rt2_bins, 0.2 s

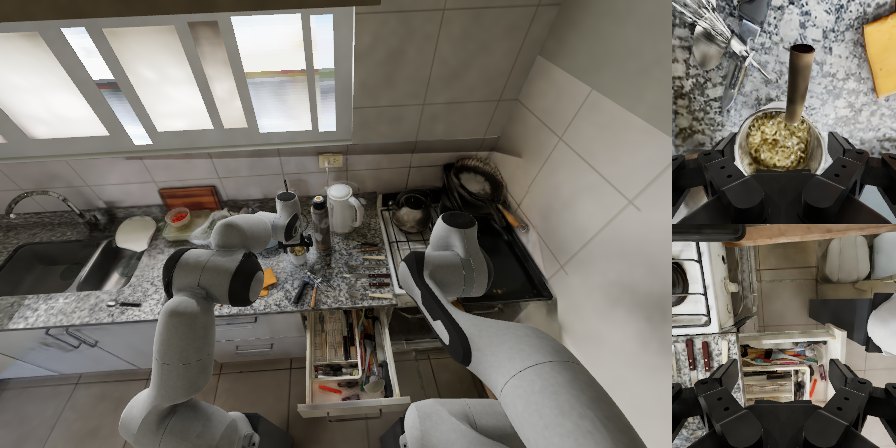R 323 -302 499, -4 -2 -100, -100 -2 4, 85. L 663 157 270, -1 1 -100, -9 100 1, 85. Camera -67 -49 1268, 67 3 -75, 1 -100 -3

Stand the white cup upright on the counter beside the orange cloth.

0 128 128 128 128 128 128 0 128 128 128 128 128 128 0
